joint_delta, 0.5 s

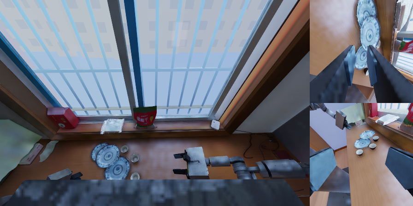R joints 137 -46 -18 110 41 4 -166, 269 -119 252, 9 91 -41, 94 -21 -26, 78. L joints -42 -74 80 -123 -52 41 -41, 233 444 144, 59 -37 -71, 60 -38 70, 18. Torso joints 148. Base. Camera 71 2 881, 74 -1 -68, 0 -100 1

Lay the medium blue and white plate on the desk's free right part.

R500500500500500500500498 L500500500500500500500498 B522495500
